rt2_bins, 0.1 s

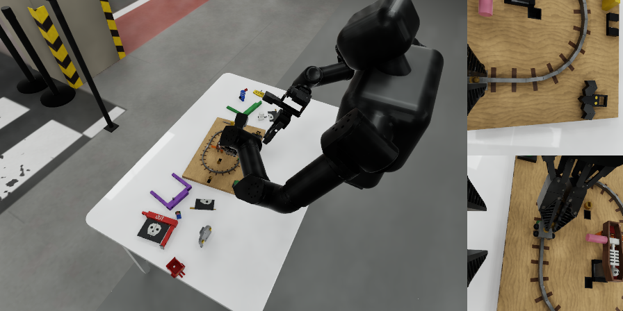R 353 -73 132, 34 40 -85, 29 -90 -31, 37. L 440 -14 66, 8 -50 -86, -99 -16 1, 6. Camera 49 745 1082, 31 -55 -78, -87 -50 0

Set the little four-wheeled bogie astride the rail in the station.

0 128 128 128 128 128 128 161 128 128 128 128 128 128 255
